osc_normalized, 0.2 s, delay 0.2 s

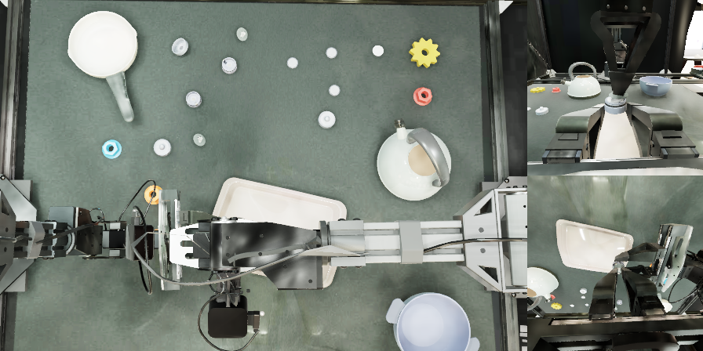R -3 39 127, 0 -1 -100, -1 100 -1, 3. L 1 42 96, 1 -100 8, -100 -1 0, 24. Camera 7 17 856, 11 -3 -99, 0 -100 3

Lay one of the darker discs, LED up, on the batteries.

[-0.015, -0.004, -0.006, 0.000, 0.000, 0.000, 1.00, 0.000, 0.000, 0.000, 0.000, 0.000, 0.000, 0.41]
